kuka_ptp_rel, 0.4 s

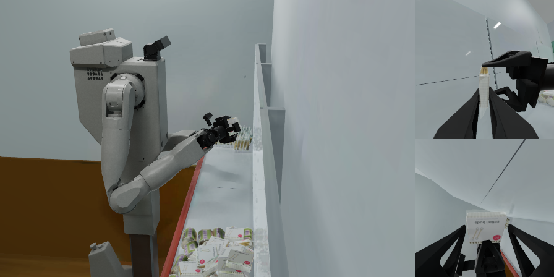R joints 1 -24 19 129 -102 -32 -15, 469 13 275, 52 85 5, 38 -18 -91, 81. L joints -19 10 -15 -125 3 -17 14, 448 40 260, 71 -50 50, -50 -85 -15, 17. Camera 547 -1812 876, -10 93 -34, 99 11 0

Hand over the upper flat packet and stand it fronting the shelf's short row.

R: PTP_REL {A1 4.42, A2 -5.81, A3 -5.32, A4 2.55, A5 1.66, A6 -1.74, A7 3.95}
R: GRIP(83.1)
L: PTP_REL {A1 -0.46, A2 3.94, A3 4.57, A4 -1.38, A5 3.35, A6 4.18, A7 2.71}
L: GRIP(12.0)
